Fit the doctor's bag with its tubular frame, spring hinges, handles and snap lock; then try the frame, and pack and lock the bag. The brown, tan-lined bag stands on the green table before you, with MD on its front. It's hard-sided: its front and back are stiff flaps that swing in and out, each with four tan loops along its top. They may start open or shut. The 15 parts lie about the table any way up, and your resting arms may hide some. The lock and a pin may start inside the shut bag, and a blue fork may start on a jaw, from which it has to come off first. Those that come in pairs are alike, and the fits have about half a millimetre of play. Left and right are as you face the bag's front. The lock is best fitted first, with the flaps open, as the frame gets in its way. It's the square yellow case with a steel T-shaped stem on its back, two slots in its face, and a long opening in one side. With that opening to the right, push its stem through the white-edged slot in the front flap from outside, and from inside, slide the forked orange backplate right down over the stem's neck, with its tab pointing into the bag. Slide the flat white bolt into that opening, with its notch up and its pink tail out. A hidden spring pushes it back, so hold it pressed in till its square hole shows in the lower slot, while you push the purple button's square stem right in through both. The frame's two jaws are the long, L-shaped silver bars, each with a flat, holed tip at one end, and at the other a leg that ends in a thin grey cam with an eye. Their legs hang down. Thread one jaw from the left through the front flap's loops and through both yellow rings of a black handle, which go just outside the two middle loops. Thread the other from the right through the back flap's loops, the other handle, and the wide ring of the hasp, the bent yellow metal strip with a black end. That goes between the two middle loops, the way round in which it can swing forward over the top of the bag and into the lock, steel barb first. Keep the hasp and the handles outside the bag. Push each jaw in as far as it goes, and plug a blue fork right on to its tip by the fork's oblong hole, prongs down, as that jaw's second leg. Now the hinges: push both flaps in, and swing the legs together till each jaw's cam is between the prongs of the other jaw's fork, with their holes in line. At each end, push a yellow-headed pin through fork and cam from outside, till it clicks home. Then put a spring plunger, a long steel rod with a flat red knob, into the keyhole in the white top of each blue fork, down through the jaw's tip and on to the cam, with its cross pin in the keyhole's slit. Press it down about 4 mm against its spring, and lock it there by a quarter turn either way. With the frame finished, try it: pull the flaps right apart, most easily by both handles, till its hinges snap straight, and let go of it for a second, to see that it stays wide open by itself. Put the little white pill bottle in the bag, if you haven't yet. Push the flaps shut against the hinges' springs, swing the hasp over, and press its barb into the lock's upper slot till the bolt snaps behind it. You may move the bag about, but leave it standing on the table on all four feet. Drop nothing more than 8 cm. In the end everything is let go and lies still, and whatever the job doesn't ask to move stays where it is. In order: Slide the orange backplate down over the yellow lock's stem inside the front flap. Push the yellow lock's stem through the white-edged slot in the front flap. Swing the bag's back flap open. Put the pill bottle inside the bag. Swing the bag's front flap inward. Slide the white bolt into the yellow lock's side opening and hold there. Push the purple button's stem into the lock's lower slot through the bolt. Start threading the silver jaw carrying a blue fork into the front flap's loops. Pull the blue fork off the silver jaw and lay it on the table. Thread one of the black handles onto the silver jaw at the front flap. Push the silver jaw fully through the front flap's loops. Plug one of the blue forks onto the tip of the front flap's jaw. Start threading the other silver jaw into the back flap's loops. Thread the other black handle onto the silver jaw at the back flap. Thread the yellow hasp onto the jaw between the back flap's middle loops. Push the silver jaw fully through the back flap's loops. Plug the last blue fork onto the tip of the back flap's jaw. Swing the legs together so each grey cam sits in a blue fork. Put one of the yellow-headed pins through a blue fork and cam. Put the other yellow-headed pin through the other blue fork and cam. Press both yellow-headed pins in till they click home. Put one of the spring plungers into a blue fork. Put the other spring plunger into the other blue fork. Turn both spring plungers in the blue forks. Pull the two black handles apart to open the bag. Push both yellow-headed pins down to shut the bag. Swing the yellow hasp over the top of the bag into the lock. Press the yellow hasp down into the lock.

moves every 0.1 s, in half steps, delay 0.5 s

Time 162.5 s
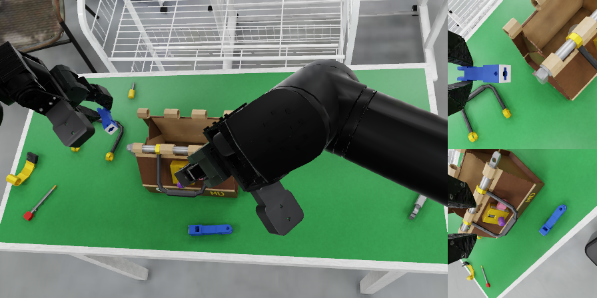C564 R461671315451584522427475436033e557603261 L410684358511596527419524447020e345620277

R511496505490512503500 L546478483499508488490
R511496507491512505500 L546480483499508488490
R515492504489516505500 L560478475496510482490
R517492508487520506500 L571476470496514480490
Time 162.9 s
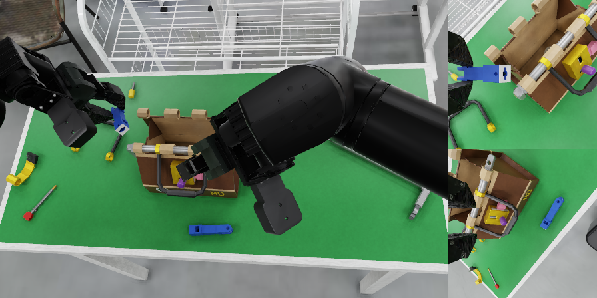C564 R463668316450584520421466448033e558603260 L422678353523594524418532452020e346622277

R511496505490514503500 L546484481498510486490
R513496507490514503500 L546486479498510486490
R511492505487516506500 L557486471496512480490
R515490508487520506500 L571484466496514478490
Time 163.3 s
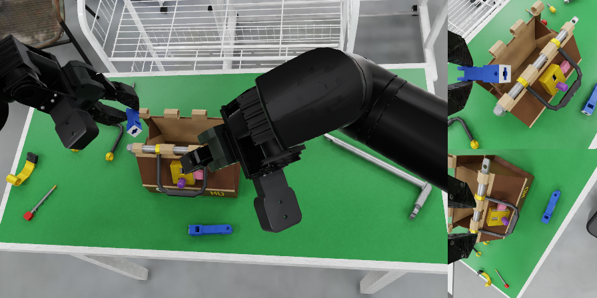C564 R465666317449584519418459459033e559602259 L432674349534592520419539456020e347622278

R511496505492514503500 L542490479496508486490
R509496505490514503500 L544492477498510486490
R508492503485516506500 L557492471498514480490
R513492509487518506500 L564494464496514478490e521530504
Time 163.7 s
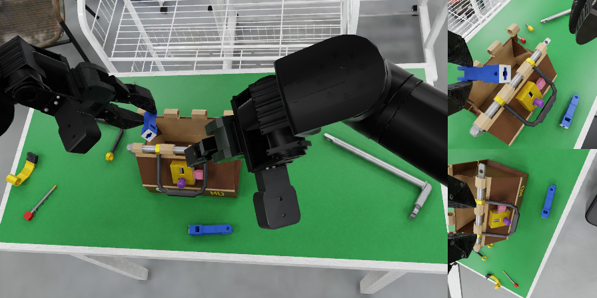C564 R467664317448583517416453472033e561602257 L443671343546588514421548461020e348623279

R509498507492512503500e505510493 L534496482496506486490e514522500
R504494504489516505500e505512493 L511496495497502494490
R503486506481526510500 L502496504
R499482510479530510500 L502496502
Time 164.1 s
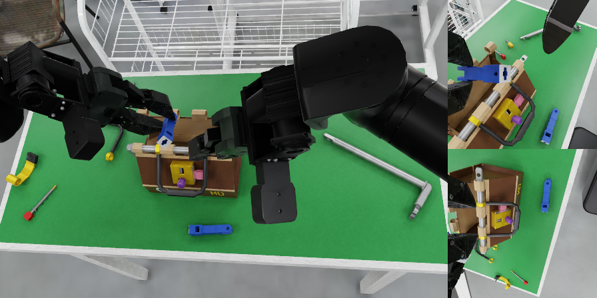C564 R468662318447583516416449483033e562602256 L452669339555583510424555466020e350626279

R491484509477528509500 L502496500
R483488506479526508500 L502496500
R481490506483522506500 L502496500
R482494502487516506500 L502496500
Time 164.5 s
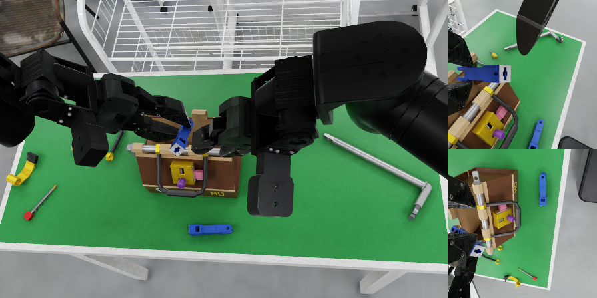C564 R470659320444582515418443502033e563603255 L458669335562579505427560467020e352629279

R484494504488514503500 L502496500
R486496502490512503500
R486496502492510503500
R486496502490510503500
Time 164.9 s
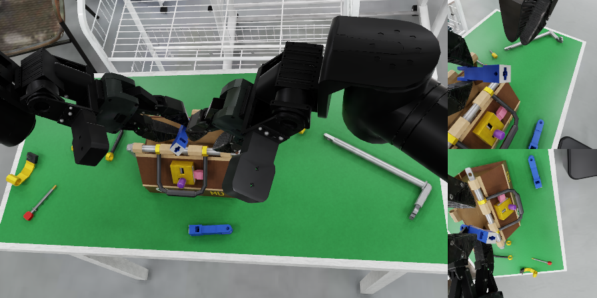C564 R467656322442580514424440526033e563603254 L458669335562579505427560467020e352629279

R486494504490510503500
R490496503494508503500
R496498500
hold
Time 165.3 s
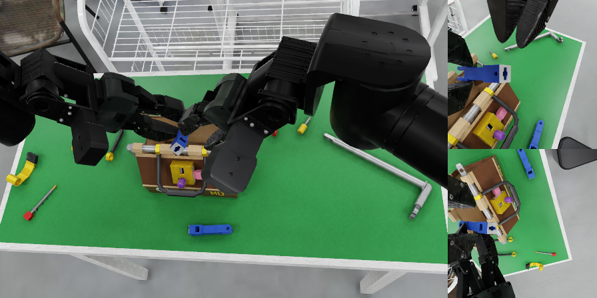C564 R464654322441579514429440537033e563603255 L458669335562578505427560467020e352629279

hold
hold
R488512501
R482520502500498500500
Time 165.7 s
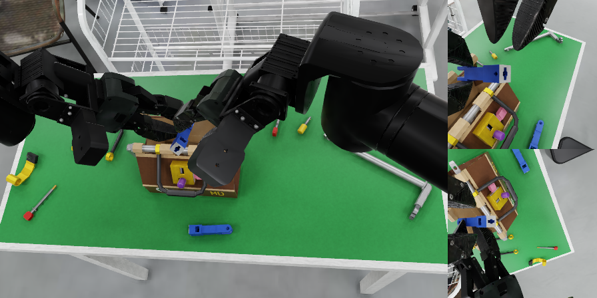C564 R462654323440579514432441543033e562603255 L458669335562578505427560468020e352629279

R484524500
R488522501
R488520501
R490520499498498498500
R492518501
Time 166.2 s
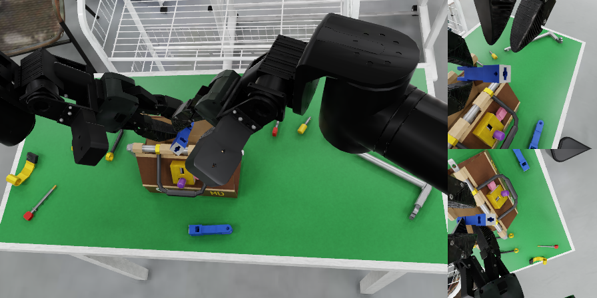C564 R461654323440579514432440543033e562603256 L458669335562578505427560468020e352629279

R494516501
R492516499
R492518499
R494514499
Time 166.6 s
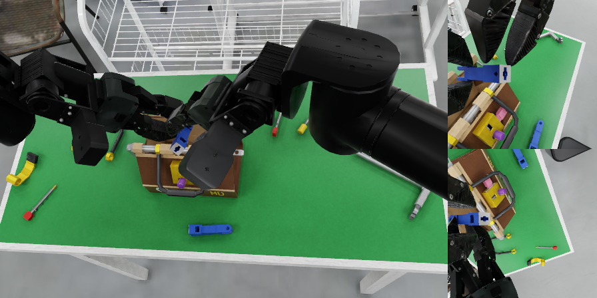C564 R458657324440579514432440543033e560604258 L458669335562578505427560468020e352629279

R498508498
R500506500
R500506500498498500468
R500506500498498500468
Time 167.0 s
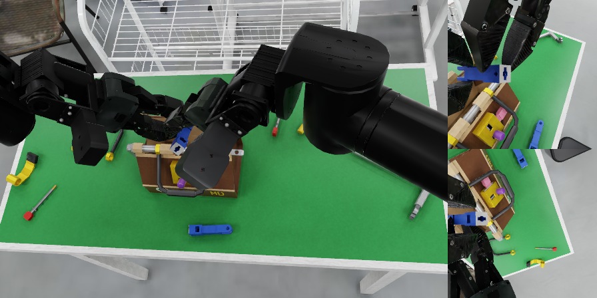C564 R457660324440579513432441543033e559605259 L458669335562578505427560468020e352629279

R500504498498500500475
R500502498500500500482
R500502498500500500482
R500502500500500500482
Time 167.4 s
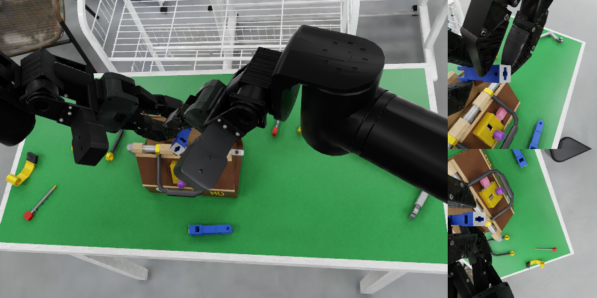C564 R456660324440579512431441542025e559605260 L458669335562578505427560468020e352629279

R498504500
R498504500
R500502500
R500502500
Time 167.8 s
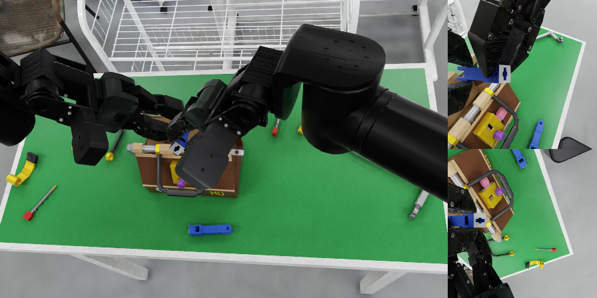C564 R456661324440579512431441543019e558605260 L458669335562578505427560468020e352629279

R498502500
R498504500
R500504500
R500502500
R498502500
R498504500
R500504500
R500502500
R498502500
R498504500
R500504500
R500502500
R498502500
R498504500
R500504500
R500502500
R498502500
R498504500
R500504500
R500502500
R498502500
R498502500 L498500500500500500514
R500504500 L498500502500500500512
R500504500 L498500502500500500511
L496502504
L496502504
L494502505
L494502505
L494502505
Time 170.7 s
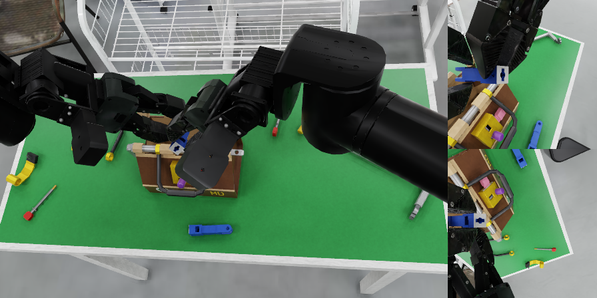C564 R456661324440579512432441543019e559605260 L459668335562578504427560468030e352629279

L494502505
L494502505
L494502505
L496500504
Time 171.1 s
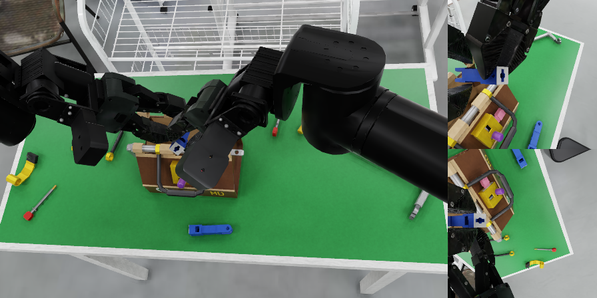C564 R456661324440579512431441543019e559605260 L459668335562578504427560468031e352629279

hold
hold
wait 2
L486482498
L471466497
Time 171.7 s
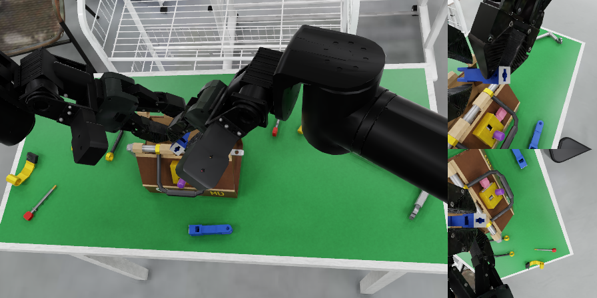C564 R456661324440579512431441543019e558605260 L458668336562578505427560468031e352628279

L466452500
L468454498
L482472498
L496490498
L502498496
hold
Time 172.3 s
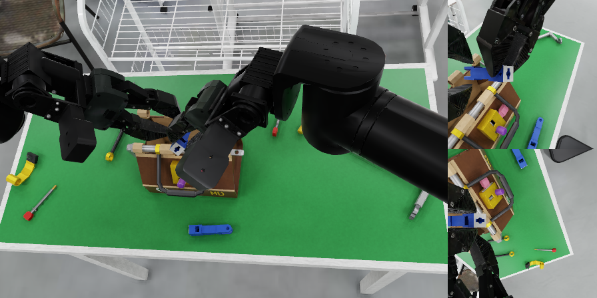C564 R456661324440579512431441543019e558605260 L453663335562579505427559467031e350627278

hold
hold
R516506500491510507490 L476516501494486499469
R534512502482520514490 L450532506488472497469
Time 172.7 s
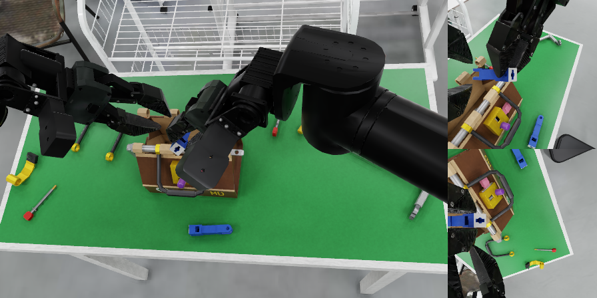C564 R456661324440579512431441543019e559606259 L451660335562578505427560467031e347625277

R531510505487516510490 L462528502492480497478
R531510505487514510490 L468528498492480497500
R537510504482520516490 L454534501487472495500
R555516508478526517490 L442546503485466496500
R555518506478524517490 L446544502485466496500
R557518506480524516490 L450544500486466498500
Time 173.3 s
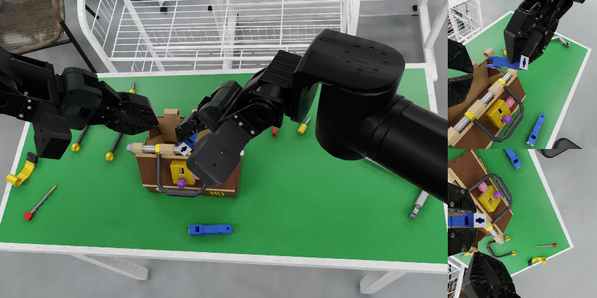C564 R461663324436576511439441553019e562607256 L444664336562578509432559456000e342625272

R561518503480524516490 L452544503486466498500
R563518503478524519490 L456544501485468496500
R565518505478526519490e520524461 L456544501485466496500
R563526505478526517490 L456544501485466496500
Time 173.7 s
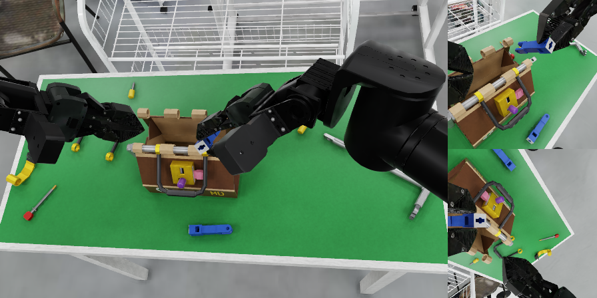C564 R469665325429570511455443569019e566610250 L434671337562577516447556437000e335625265

R557528506478524517490 L460544499485468496500
R541542507480524516490 L460544501486466498500
R527556507478524517490 L464544502486466498500
R510560503480520514490 L490528497492478497500e501516494
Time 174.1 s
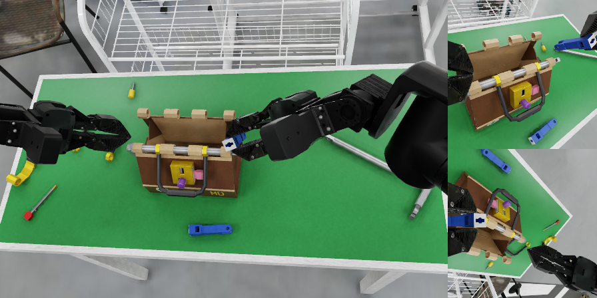C564 R480668325423563513472449582019e569613244 L426678338559577522463551422000e330625258

R502552504485516512490 L509514495496490498500
R498540502489512509490 L522504496
R498534500491510507490 L516504498
R498520500494506505490 L510504499500498500500
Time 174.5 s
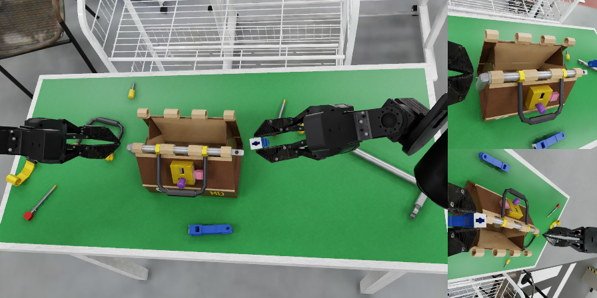C564 R490676327418554519496462593019e571618239 L416688339555578529489542410000e328625254

R492510501 L506504499
R486504504498502502490
R484506504
R486506502496502502490
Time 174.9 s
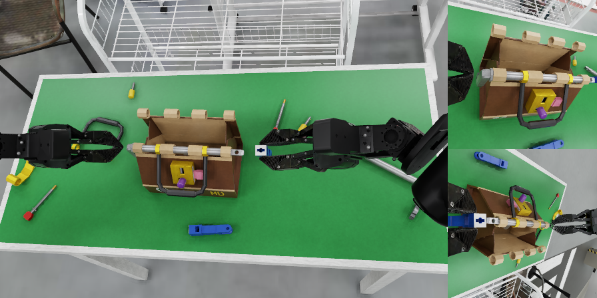C564 R490684328417551522507470595019e571621239 L418689338554579530493540409000e328627254

R486506502
R488506501
R490504499
R496502500e500510496
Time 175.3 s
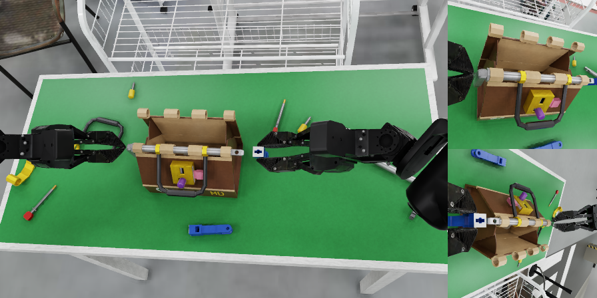C564 R488687328416549523509472595019e570623240 L419690338554579530494540409000e329627254

Re499510494
R498496500
R498496500
hold
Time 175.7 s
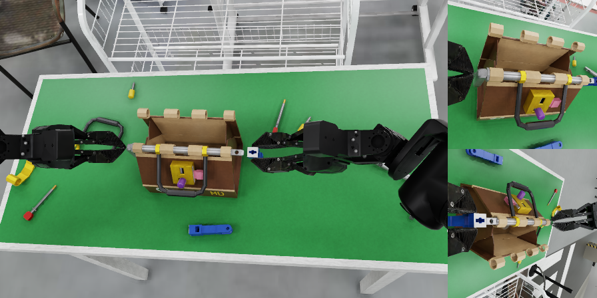C564 R486688329416549523510473596019e569624241 L419690338554579531494540409000e329627254

hold
hold
hold
hold
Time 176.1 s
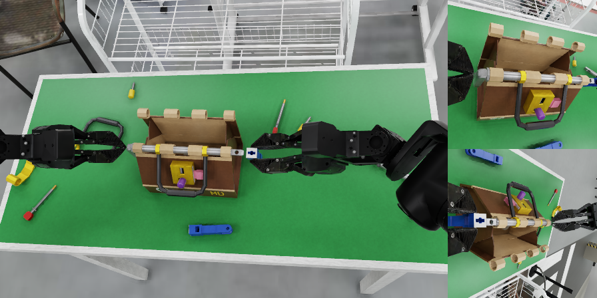C564 R485688328416549523510473596019e569625240 L419690338554579531494540409000e329627254

hold
R498500500502502504490 L502500498
R496498500505502506490 L506498495
R494500501 L506500495
R492500503
R488500503
R488500501
R488498501
R488498501
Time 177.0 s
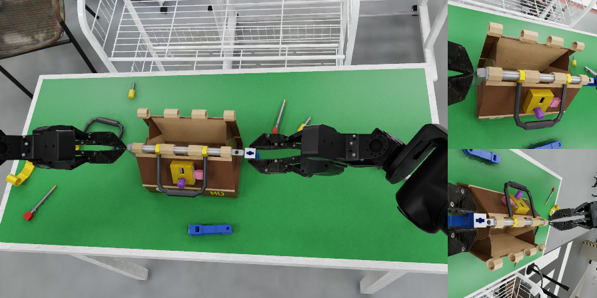C564 R484688328415547524511472595019e569626240 L420690338554579531494540409000e329627255

R490498501
R492500501
R494500501
hold
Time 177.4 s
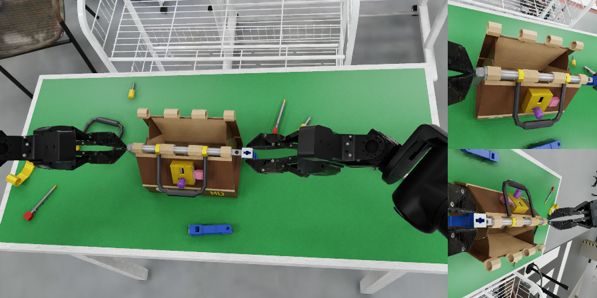C564 R483688329415547525512472595019e568626241 L420690338554579531494540409000e329628255

hold
hold
hold
R494500501
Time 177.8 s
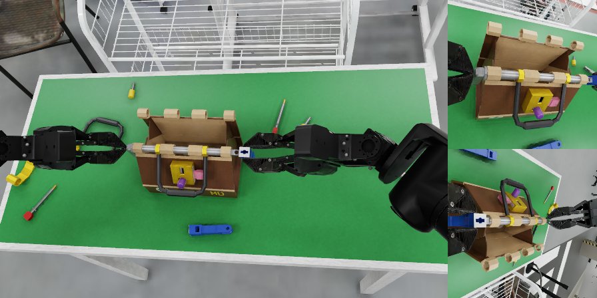C564 R482688329415546525512471595019e568626241 L420690338554579531494540409000e329628255

R490500501
R486500502
R486500502
R486500502
R486500502
R490500501
R496500498
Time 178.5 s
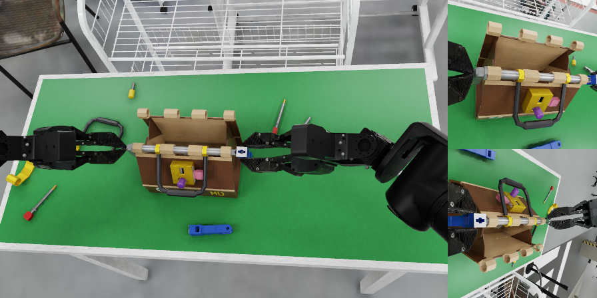C564 R480688329415547524512471595019e568626242 L420690338554579531494540409000e329628255

hold
hold
R500500500500500500514
R500500500500500500514
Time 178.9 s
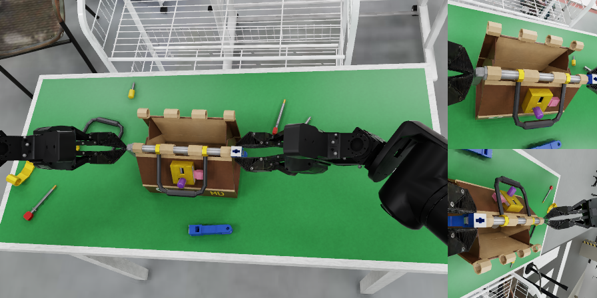C564 R478688330415547524512471595019e567626243 L420690338554579531494540409000e329628255

R500500500500500500513
R500500500500500500506
hold
hold
hold
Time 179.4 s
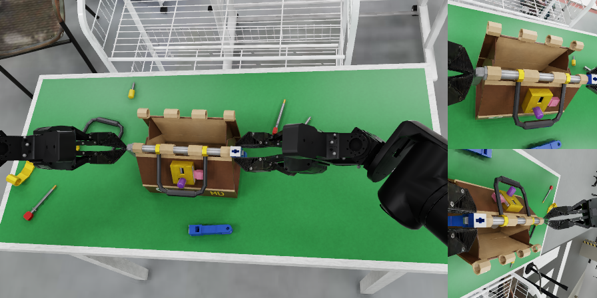C564 R478688330415547524512471595022e567626243 L420690338554579531494540409000e329628255

R525490493 L476482505498498498500
R553478486498502500500 L451464510
R557476489 L442460519502494500500
R556490496498506496505 L460484519500486498529
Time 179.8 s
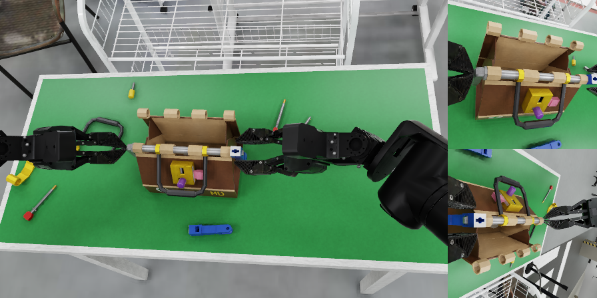C564 R478688330415547524512471595031e568626242 L420690338554579531494540409000e328626254

R564506497495510493505 L472506519497478494529
R574514498493514491500 L472518517495474493525
R572516496491512491500 L468518518495474493510
R572518496491512491500 L468518520495474494500
R574518498491514491500 L468518520495474494500
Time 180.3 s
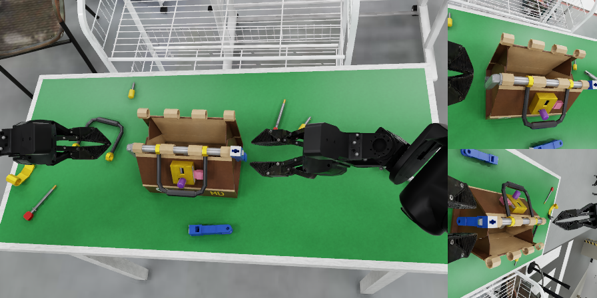C564 R488685327416548525513473595032e571623237 L412685340554578532499539408004e326623251

R546512499493508495500 L481508512498486496500
R544512499493508493500 L479510512496486496500
R558516497493512491500 L474514517495478494500
R574520496491516489500e509498473 L470518520495474493500
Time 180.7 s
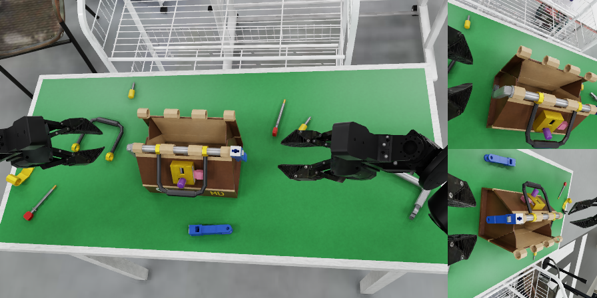C564 R502688327422555529519477595035e574620232 L407688343552576539518535408029e325623250

R544514497493508495500 L483510510498484496500
R542508499495508494500 L481510512498484496500
R560516499493512491500 L480514514495480493500
R576520499490516487500 L470520518495476493500
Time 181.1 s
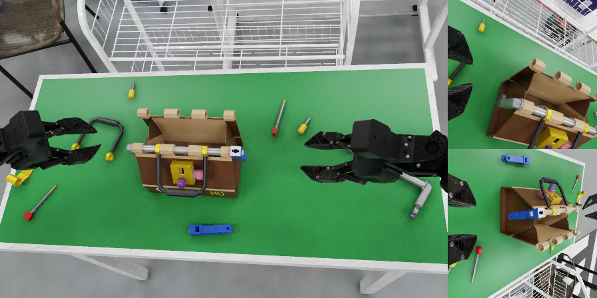C564 R513691326427561532525481595035e575619229 L403691346550575543531531410029e325623249

R544512501493510493500 L479510512498484498500
R544512499493512493500 L481510512498484496500
R560520497491516489500 L478512517495478493500
R572524498488518487500 L470518520495474493500
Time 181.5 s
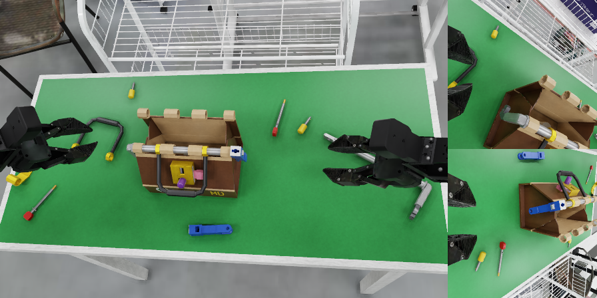C564 R524695325433567533531484594035e576618225 L399694348547574547544526414029e325624248

R570526498488518487500 L470518520495474493500
R572528496486520485500 L470520520493474493500
R564524497488518485500 L470518518495476494500e508524499
R562524499488518485500 L470518520495474493500e508526497
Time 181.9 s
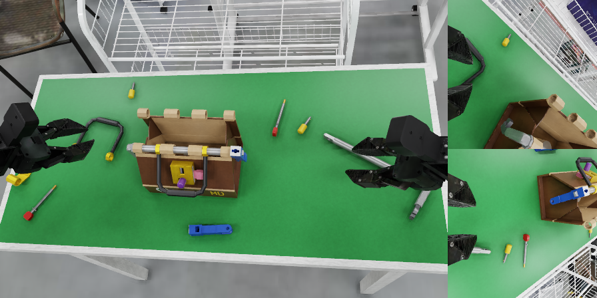C564 R535699325442573535539488591035e577617224 L395696351544574552557522421029e325626248

R564526499488518485500 L470520518495472491500
R556524498488516487500 L470516518495476494500
R530512499493508495500 L472518517495476494500
R508504501 L472518519495474493500
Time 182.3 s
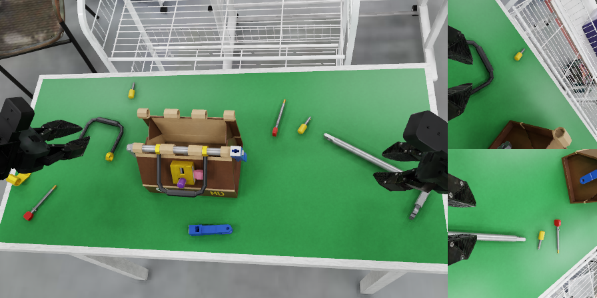C564 R547704324452581535548491587035e577616223 L391700354539573556570516430029e326628249

L472518515495476493500
L481508510498486496500
L485506508498490498500
L487508508498488496500
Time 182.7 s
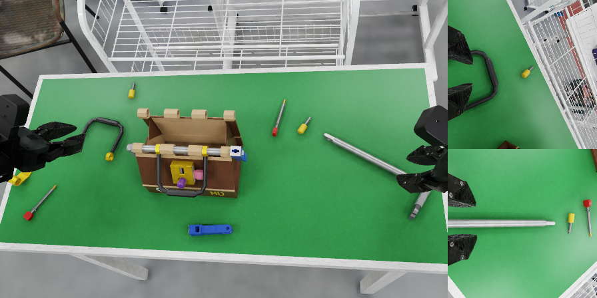C564 R559708324464587533557493582035e577616224 L385704358531573560583509446029e328633248

L485510508498488496500
L485508510498488496500
L485506510498488496500
L485506508498490496500
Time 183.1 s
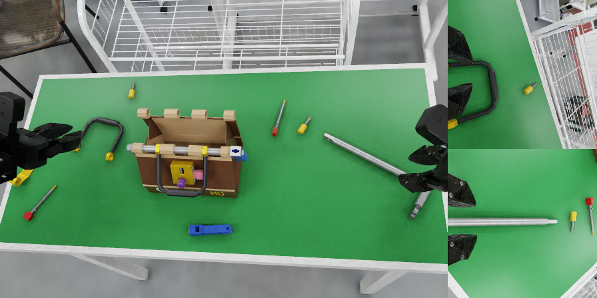C564 R559708324463587533557493582035e577616225 L382706360527574562590505456029e329636249

L489506505498492498500
L493504505
hold
L496498500
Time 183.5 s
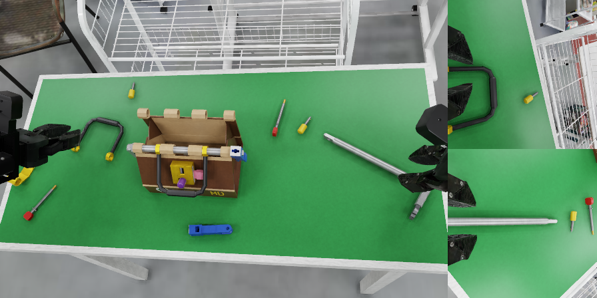C564 R559708324463587533557493582035e577616225 L380708361524574563593501462029e330637249

hold
hold
hold
hold
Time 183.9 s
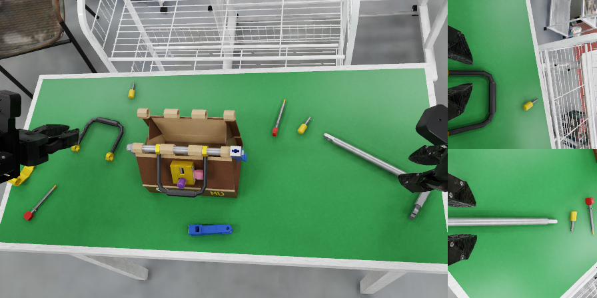C564 R559708324463587533557493582035e577616225 L378709362523574563594500467029e331638250

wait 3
R496516504 L503516508
R493528509 L506530513
R494528505 L509528509
R498522504502502500500 L505522509
R499520506 L505518511
R496518502 L505520507
R496514504 L505516507
R498514504 L505514507
